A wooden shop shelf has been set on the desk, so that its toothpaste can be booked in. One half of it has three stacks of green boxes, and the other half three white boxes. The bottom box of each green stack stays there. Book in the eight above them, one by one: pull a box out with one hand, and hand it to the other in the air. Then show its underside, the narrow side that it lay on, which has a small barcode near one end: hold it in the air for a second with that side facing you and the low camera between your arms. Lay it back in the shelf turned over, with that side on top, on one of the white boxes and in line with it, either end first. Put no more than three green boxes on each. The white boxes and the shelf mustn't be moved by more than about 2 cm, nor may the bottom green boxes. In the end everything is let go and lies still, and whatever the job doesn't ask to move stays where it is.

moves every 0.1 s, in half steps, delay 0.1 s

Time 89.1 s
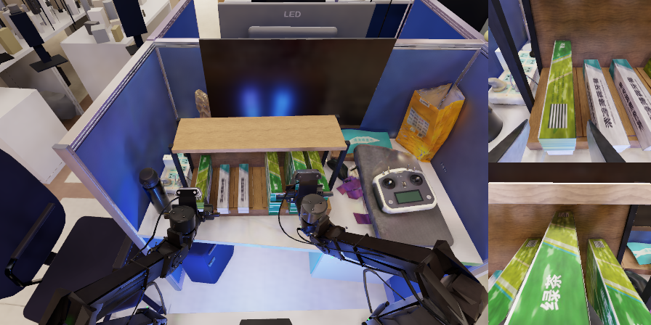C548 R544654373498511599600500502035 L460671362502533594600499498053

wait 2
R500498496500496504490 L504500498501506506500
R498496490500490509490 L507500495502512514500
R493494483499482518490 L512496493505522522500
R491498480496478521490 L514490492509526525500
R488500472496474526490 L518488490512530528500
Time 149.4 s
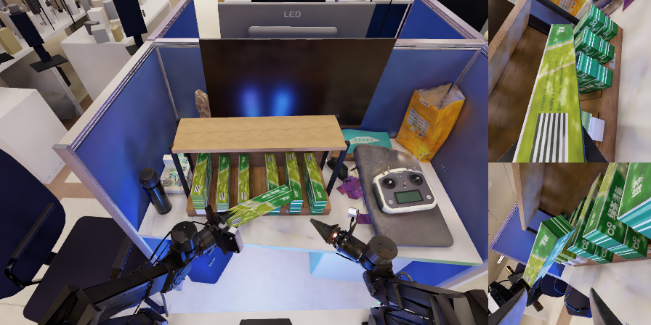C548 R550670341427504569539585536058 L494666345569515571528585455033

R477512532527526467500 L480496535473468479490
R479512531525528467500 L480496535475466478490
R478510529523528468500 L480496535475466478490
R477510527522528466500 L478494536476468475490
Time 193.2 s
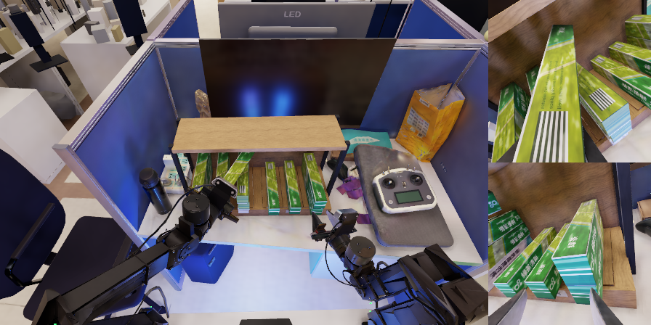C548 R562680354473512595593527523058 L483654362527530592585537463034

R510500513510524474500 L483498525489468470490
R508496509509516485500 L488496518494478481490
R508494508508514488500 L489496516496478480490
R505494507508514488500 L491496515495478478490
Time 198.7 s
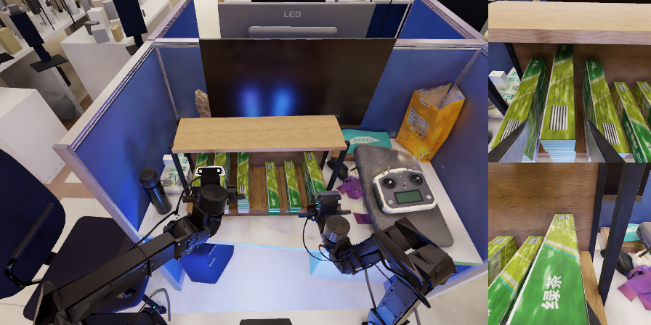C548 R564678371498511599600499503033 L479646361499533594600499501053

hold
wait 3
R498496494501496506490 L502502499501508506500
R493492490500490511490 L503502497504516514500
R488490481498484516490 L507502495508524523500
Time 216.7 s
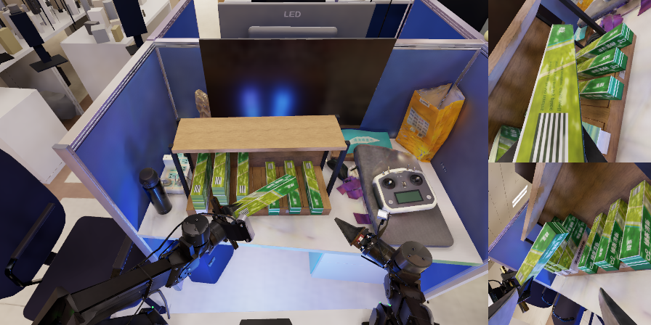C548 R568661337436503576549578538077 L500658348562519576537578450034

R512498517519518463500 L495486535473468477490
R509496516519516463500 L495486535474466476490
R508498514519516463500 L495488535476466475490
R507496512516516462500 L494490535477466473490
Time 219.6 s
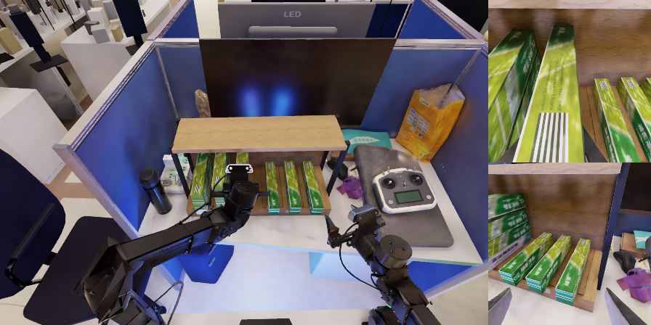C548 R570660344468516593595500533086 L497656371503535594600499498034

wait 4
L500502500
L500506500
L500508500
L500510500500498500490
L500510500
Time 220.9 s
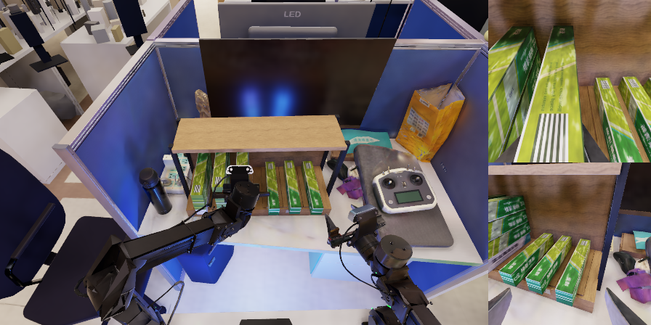C548 R570659344468515593595500533086 L497657371501534594600498499050

L501510497
L502508488
L500502480
L500486470
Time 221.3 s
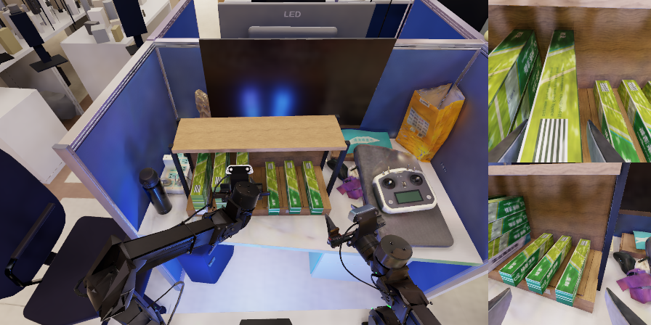C548 R570659344468515593595500533086 L498656370502534594600498499053

L497474464
L498464455
L497454449
L496448445497500503534
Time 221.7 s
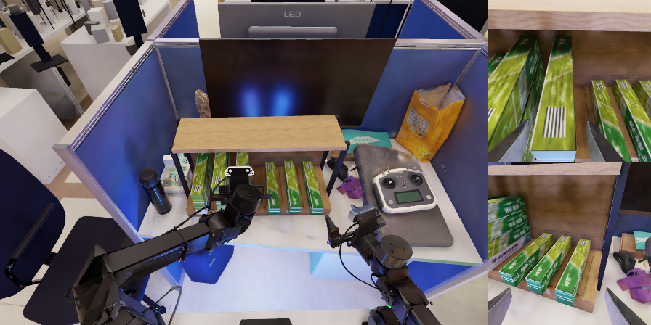C548 R570659344468515593595500533086 L498648362502533594600498499053

L494448446495500504534
L494462457495500504521
L495476467495500504500
L497496482495500504500
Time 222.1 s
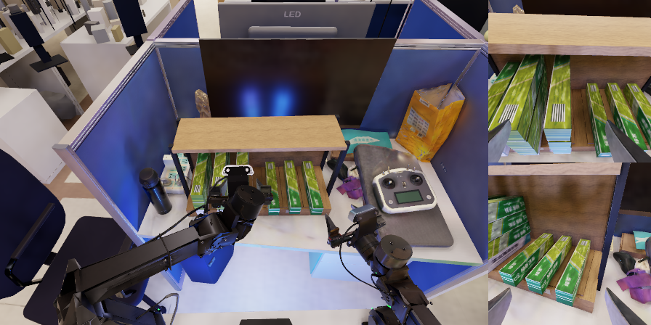C548 R570659344468515593595500533086 L498638354502533594600497499087

L497504493
L497508497
L497506499
L497506499
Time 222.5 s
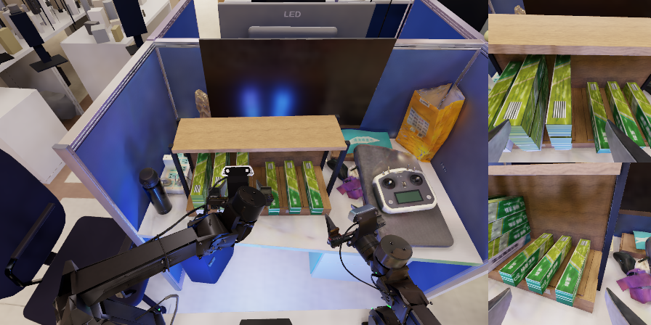C548 R570659344468515593595500533086 L498637354502534594600498499087

L497506499
L497506499
hold
hold
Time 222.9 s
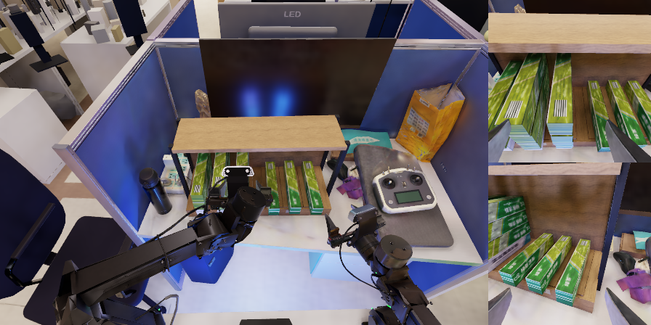C548 R570659344468515593595500533086 L498638353502534594600499499087

hold
hold
hold
hold
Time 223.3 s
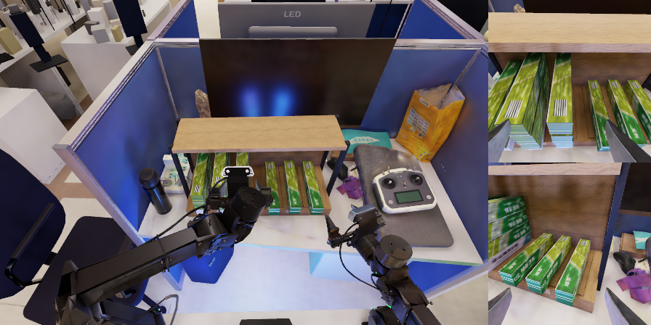C548 R570659344468515593595500533086 L498638353502535594600499498087

hold
hold
hold
hold
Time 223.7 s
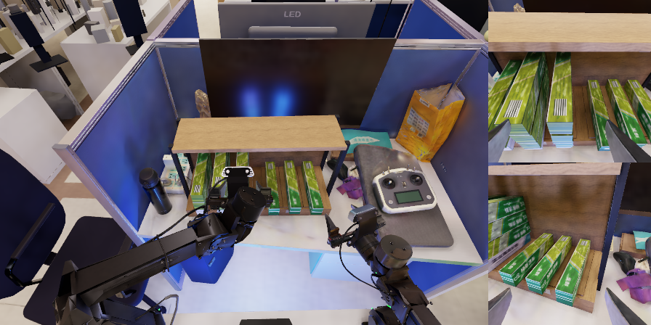C548 R570659344468515593595500533086 L498638353502535594600499498087

hold
hold
hold
hold
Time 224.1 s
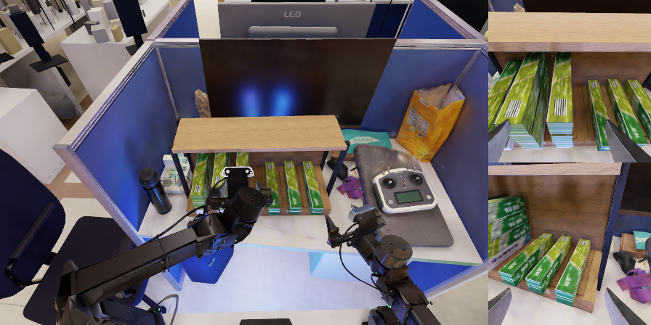C548 R570659344468515593595500533086 L498638353502535594600499498087

done
